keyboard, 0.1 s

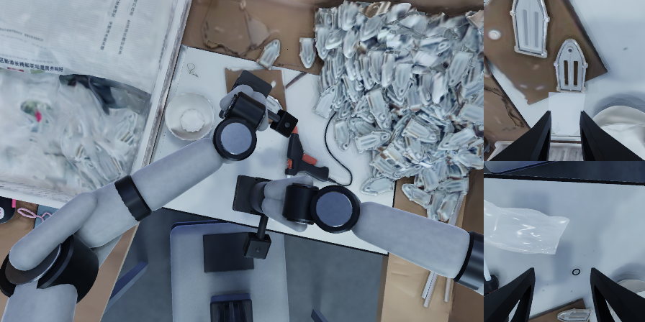R 57 663 -4, -20 98 4, -97 -21 16, 49. L 37 676 196, -5 97 24, -48 18 -86, 25. Camera 769, 6 99 10, 100 -6 0

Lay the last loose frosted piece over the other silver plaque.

L> d2 f6 s1 x7
